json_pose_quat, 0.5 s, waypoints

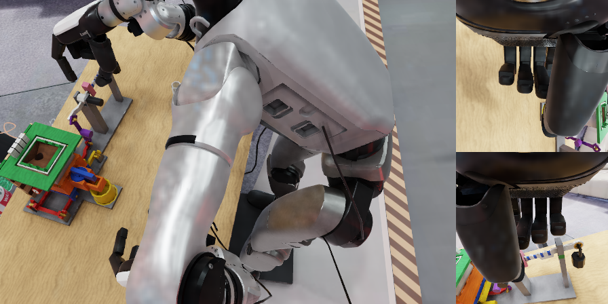R 324 -65 337, 2 42 -91, 99 -10 -2, 46, tips 6 80 206, -10 179 199, -14 79 131, -32 79 122, -51 87 115. L 139 200 279, 56 -83 -7, -71 -52 48, 60, tips -52 -76 189, -71 -190 183, -50 -79 119, -66 -78 108, -83 -83 96. Camera -54 359 879, 8 -48 -87, -99 -17 0
{"right": {"position": [0.324, -0.065, 0.337], "rotation": [0.151, -0.725, -0.654, -0.153], "gripper": 0.046, "thumb": [0.006, 0.080, 0.206], "index": [-0.010, 0.179, 0.199], "middle": [-0.014, 0.079, 0.131], "ring": [-0.032, 0.079, 0.122], "little": [-0.051, 0.087, 0.115]}, "left": {"position": [0.139, 0.200, 0.279], "rotation": [0.459, 0.711, -0.172, 0.504], "gripper": 0.060, "thumb": [-0.052, -0.076, 0.189], "index": [-0.071, -0.190, 0.183], "middle": [-0.050, -0.079, 0.119], "ring": [-0.066, -0.078, 0.108], "little": [-0.083, -0.083, 0.096]}}

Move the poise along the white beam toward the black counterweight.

{"right": {"position": [0.330, -0.065, 0.345], "rotation": [0.143, -0.724, -0.653, -0.170], "gripper": 0.043, "thumb": [0.006, 0.081, 0.206]}, "left": {"position": [0.139, 0.199, 0.279], "gripper": 0.062}}
